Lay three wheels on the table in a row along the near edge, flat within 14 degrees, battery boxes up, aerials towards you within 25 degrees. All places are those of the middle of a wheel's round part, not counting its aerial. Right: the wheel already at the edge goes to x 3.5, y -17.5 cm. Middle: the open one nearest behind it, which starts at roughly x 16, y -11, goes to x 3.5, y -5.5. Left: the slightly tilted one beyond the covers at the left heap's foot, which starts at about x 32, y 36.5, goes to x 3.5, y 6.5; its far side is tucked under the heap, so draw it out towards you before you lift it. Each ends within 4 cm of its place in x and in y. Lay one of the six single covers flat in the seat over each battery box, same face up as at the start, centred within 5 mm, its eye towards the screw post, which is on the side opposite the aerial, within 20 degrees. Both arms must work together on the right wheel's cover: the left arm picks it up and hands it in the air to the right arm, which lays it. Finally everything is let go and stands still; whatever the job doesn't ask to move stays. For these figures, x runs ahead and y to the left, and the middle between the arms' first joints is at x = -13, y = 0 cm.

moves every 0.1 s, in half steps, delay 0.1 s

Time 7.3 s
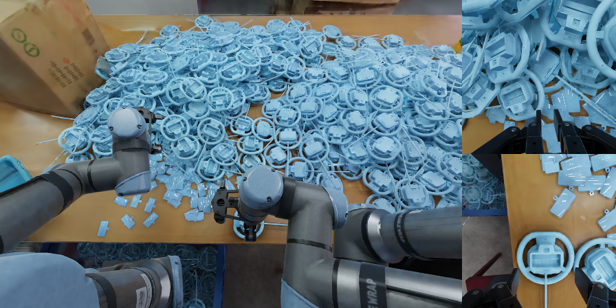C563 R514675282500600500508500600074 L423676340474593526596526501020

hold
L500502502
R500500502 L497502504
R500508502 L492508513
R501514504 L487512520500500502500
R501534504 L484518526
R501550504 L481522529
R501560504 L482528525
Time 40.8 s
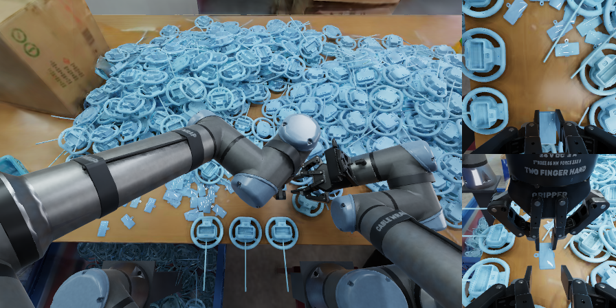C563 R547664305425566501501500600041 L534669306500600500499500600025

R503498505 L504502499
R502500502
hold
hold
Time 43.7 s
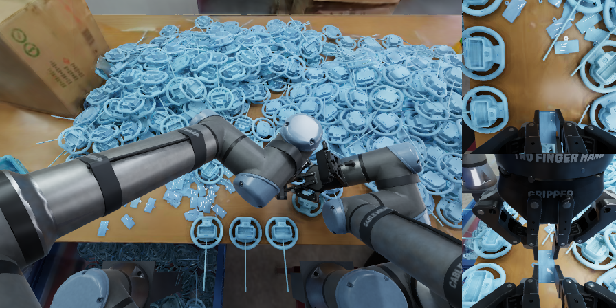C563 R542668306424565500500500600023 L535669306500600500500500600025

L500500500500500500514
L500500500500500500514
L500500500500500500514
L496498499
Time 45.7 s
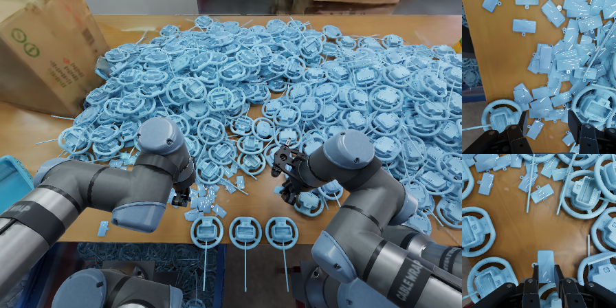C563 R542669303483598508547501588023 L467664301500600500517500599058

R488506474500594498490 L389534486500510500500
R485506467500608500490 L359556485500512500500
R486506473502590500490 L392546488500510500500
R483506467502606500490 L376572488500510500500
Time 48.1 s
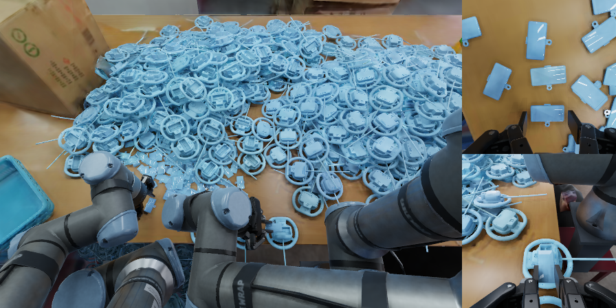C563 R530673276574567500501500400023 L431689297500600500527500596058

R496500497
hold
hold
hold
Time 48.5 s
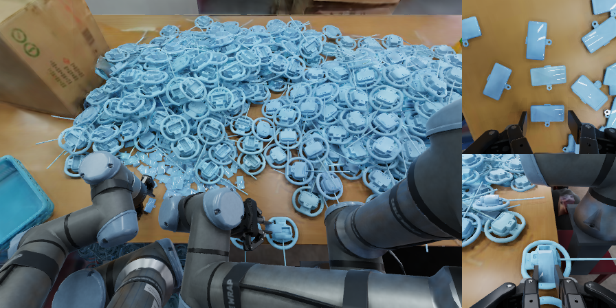C563 R530673275576564500500500400023 L431689297500600500527500596058

hold
R502502498 L500502500
R504504499
R516510499500498500490 L500508500
R529518499 L500512502
R543526497 L500516502
R553532499500496500490 L500516502
R551532498 L500512500
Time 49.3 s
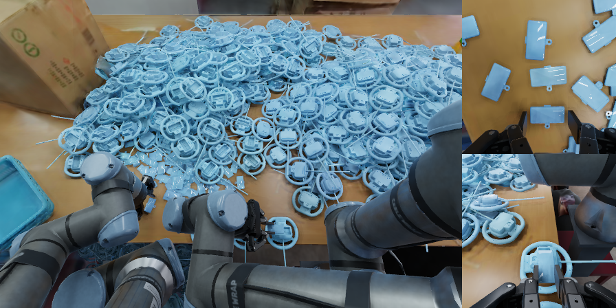C563 R533675275577564500500500400023 L431690297500600500527500596058

R545532499 L500510500
R533528499 L500506500
R520526499
R512522500
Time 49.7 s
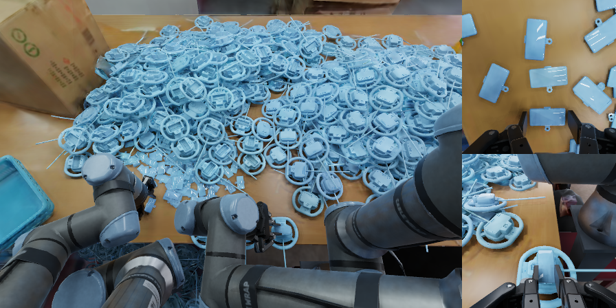C563 R538679275577564501501500400023 L431691297500600500527500596058

R506520499
R504516501
R504512501
R502508500
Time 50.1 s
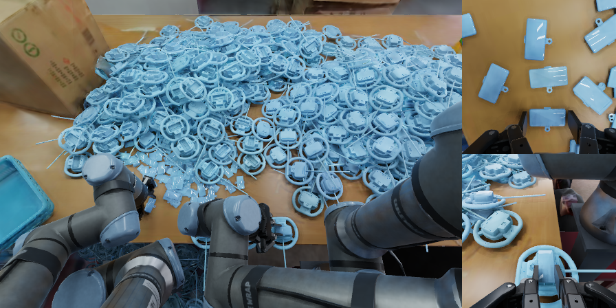C563 R539681275577564501501500400023 L431692297500600500527500596058

R502506500
hold
hold
hold
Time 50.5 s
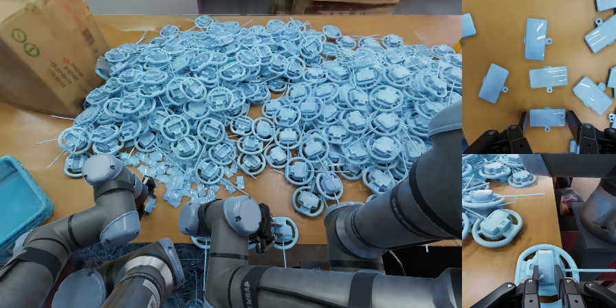C563 R539682275577564501501500400023 L431692297500600500527500596058

hold
R502500500500498500514 L500500500500500500491
R502500500500498500512 L500500500500500500491
R500500500500498500512 L500500500500500500491
R500500500500500500512
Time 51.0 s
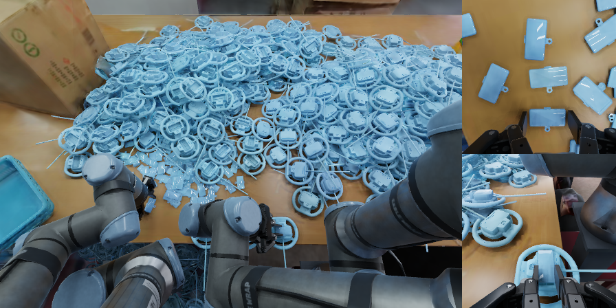C563 R539682275577564501502500400024 L431692297500600500527500596054

R500500500500500500511
hold
L500494500
L500490500
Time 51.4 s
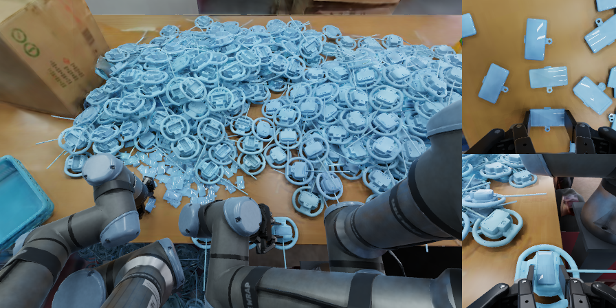C563 R539682275577564502502500400035 L431692297500600500527500596048

L500478500
L500464502
L500464502
L500466502
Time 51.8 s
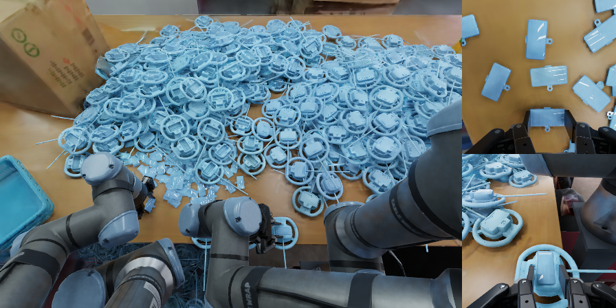C563 R539682275577564502502500400035 L431690297500600500527500596048

L500476502
L500484502
L500492502
L500494502
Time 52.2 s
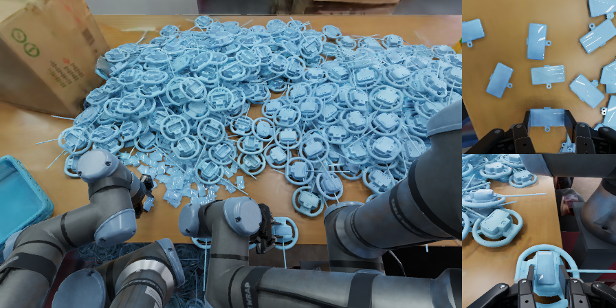C563 R539682275577564502502500400035 L431686297500600500527500596048

hold
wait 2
R498492500 L506494501500496500500
R496486499 L511492498500490500500
R492460501500500500540 L536476492500462500500
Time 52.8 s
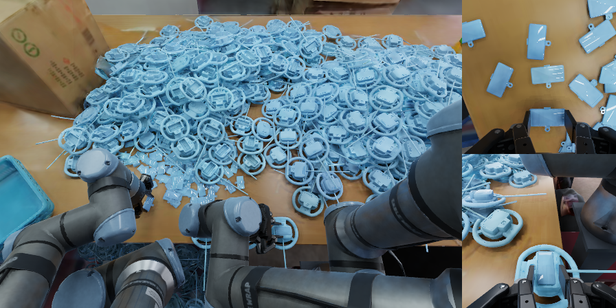C563 R539682275577564501502500400035 L431686297500600500526500597048

R486438500500500500540 L561460486500436500500
R493420505499500504540 L593446477500402500500
R503412509499500508540 L616438471500378500500
R537412522499500520540 L629446467500364500500
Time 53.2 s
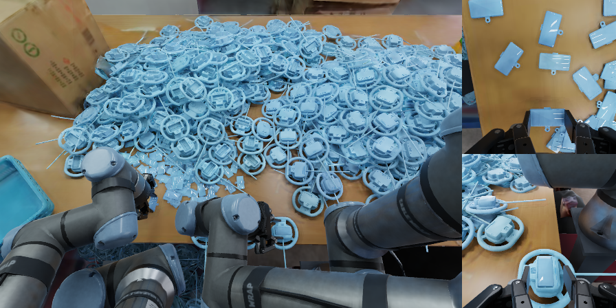C563 R539676275577564501502500400054 L437682296500600500503500600048

R537434522499500518525 L608460471500388500500
R563438533500500526512 L617470469500376500500
R590438541500500535512 L627480466500366500500
R613434551501500543500 L634488463500358500500
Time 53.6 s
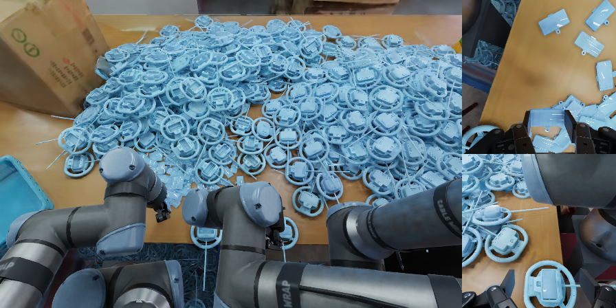C563 R543667278571570501502500400085 L450677292500600500457500590048

R596446542500500535500 L612494470500382500500
R608444546500500538500 L623496468500372500500
R615440550499500540500 L631498465500362500500
R629434556500500547500 L629500467500366500500
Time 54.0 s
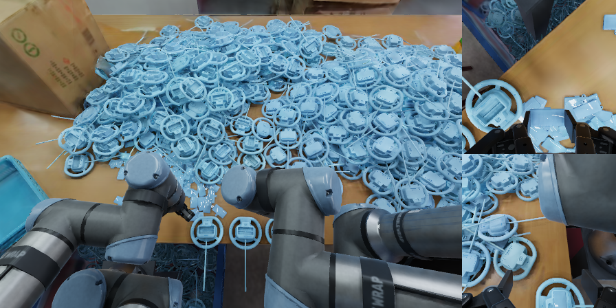C563 R555659283559580500501500400087 L464676289500600500420500561048

R640426562500498551500 L625500468500368500500
R642426562502498551500 L602500474500394500500
R640426560502498551500 L579500479500418500500
R613436549503500541500 L553500486500446500500
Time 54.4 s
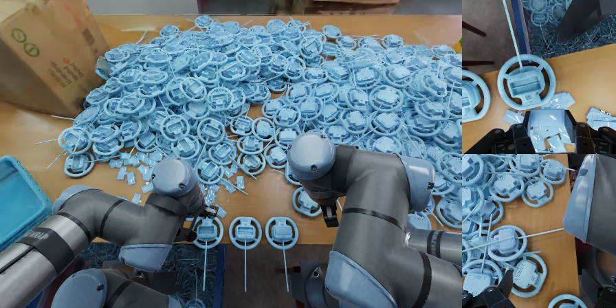C563 R571651290542591499502499400087 L476676286500600500402500517048

R591448539503500533500 L530500493500468500500
R559464526503500521500 L515500496500484500500
R536478516502500512500 L508502499500492500500
R517488509501500508500
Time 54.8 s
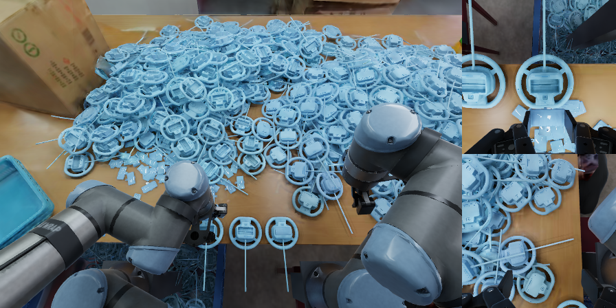C563 R582645295528596500502499400087 L481676284500600500400500500048

R507492505
R504496503
hold
hold
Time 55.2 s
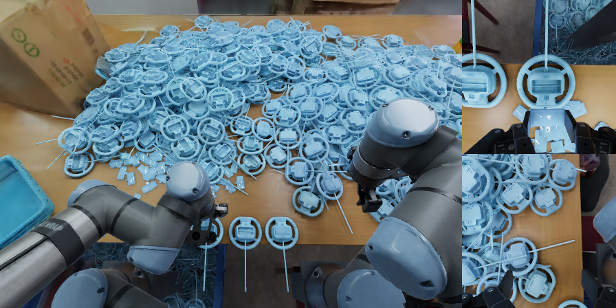C563 R584644296526597500501500400087 L482676284500600500400500498048

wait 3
L499498496
L499498492
L498500477
L498502461
